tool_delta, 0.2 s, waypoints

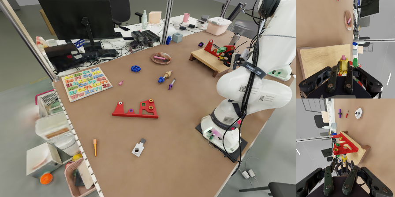R 840 452 932, -82 46 34, 36 88 -31, 61. L 658 522 938, -47 40 78, -22 -92 34, 29. Camera 669, 5 76 65, 100 -7 0

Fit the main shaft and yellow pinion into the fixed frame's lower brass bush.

R500500500500500500499 L490500501501501500471
